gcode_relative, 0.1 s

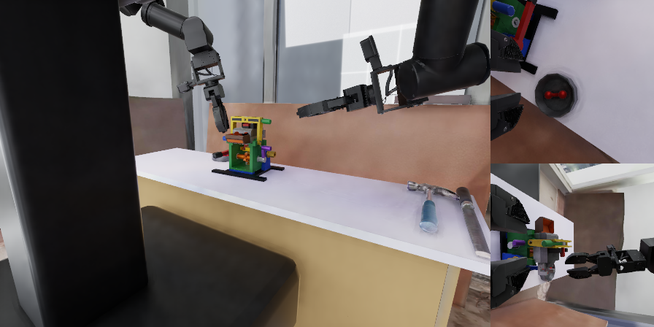R 305 -188 195, -7 96 -27, 100 7 -3, 35. L 366 144 123, 11 -22 -97, 89 45 0, 29. Camera -368 -459 231, 80 55 -25, 57 -82 0

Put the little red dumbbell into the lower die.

T1 G91 G1 X0.0 Y0.0 Z0.0 A0.0 B0.0 C0.0 S35.7
T2 G91 G1 X-1.2 Y3.8 Z-3.7 A0.0 B0.4 C0.2 S29.7
